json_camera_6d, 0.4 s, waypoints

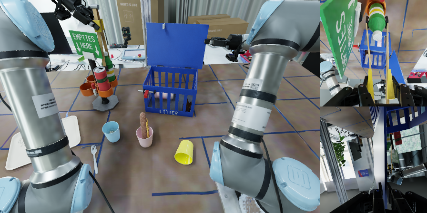R 237 -339 824, -100 -6 6, -9 52 -85, 13. L -282 -369 733, 72 58 37, 10 -62 77, 43. Camera 651, -2 -73 -68
{"right": {"position": [0.237, -0.339, 0.824], "rotation": [-0.022, 0.853, 0.522, -0.089, 0.518, -0.851], "gripper": 0.013}, "left": {"position": [-0.282, -0.369, 0.733], "rotation": [-0.683, 0.521, 0.511, 0.105, -0.623, 0.775], "gripper": 0.043}}

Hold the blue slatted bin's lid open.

{"right": {"position": [0.237, -0.339, 0.824], "rotation": [-0.021, 0.852, 0.523, -0.090, 0.519, -0.850], "gripper": 0.013}, "left": {"position": [-0.281, -0.362, 0.743], "rotation": [-0.682, 0.521, 0.513, 0.104, -0.625, 0.773], "gripper": 0.003}}
